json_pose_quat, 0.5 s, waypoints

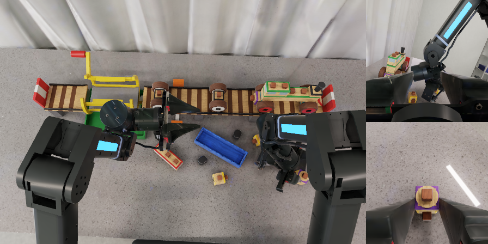R 259 -338 41, -35 -60 -72, -86 50 1, 31. L 376 -23 230, -1 -100 5, -96 2 26, 46. Camera 150 3 845, 33 1 -94, -1 -100 -1
{"right": {"position": [0.259, -0.338, 0.041], "rotation": [0.325, 0.463, -0.804, 0.183], "gripper": 0.031}, "left": {"position": [0.376, -0.023, 0.230], "rotation": [0.578, 0.546, -0.421, 0.438], "gripper": 0.046}}

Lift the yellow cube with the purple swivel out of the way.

{"right": {"position": [0.259, -0.338, 0.036], "rotation": [0.326, 0.465, -0.803, 0.181], "gripper": 0.046}, "left": {"rotation": [0.577, 0.545, -0.421, 0.439], "gripper": 0.047}}
